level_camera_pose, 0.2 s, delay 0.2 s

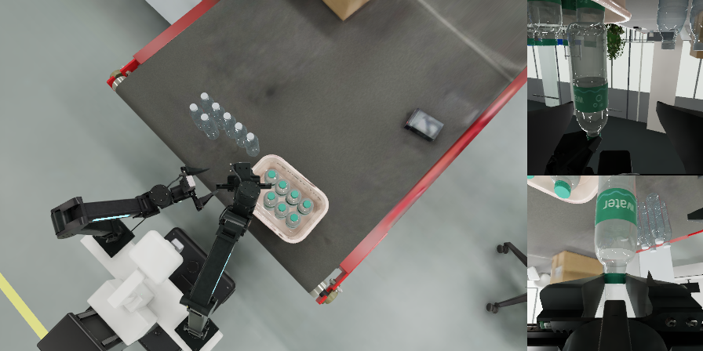R -62 1113 277, -1 57 82, -100 -2 0, 27. L -188 1227 267, 91 8 41, -41 1 91, 84. Camera 1488, 0 97 23, 100 0 0
R485778319499557582400498500027 L453807317591508541459501591084

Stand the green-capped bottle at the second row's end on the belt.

R477775321485553584401499483000 L464805317593507536464500593084
